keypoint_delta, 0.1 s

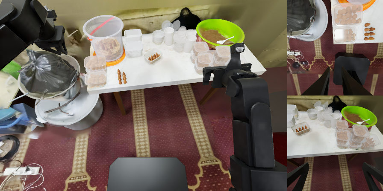R 283 374 330, 6 52 85, 99 -12 1, 99. L -321 348 400, -1 99 16, 100 0 9, 21. Base. Camera 623, 0 87 50, 100 0 0

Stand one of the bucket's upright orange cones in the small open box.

R500500500 L500500500496500500505500500 B510498498
